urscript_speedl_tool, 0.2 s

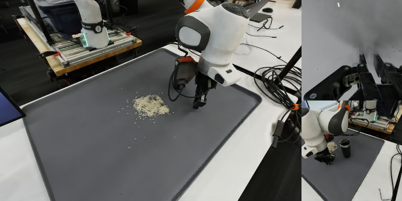R 193 438 403, -4 100 1, 24 0 97, 19. Camera 463, 1 72 69, 100 -2 0

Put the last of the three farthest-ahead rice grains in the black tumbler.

speedl(in_tool([0.000, 0.002, 0.013, -0.02, 0.01, -0.01]), a=5)
rq_move(201)
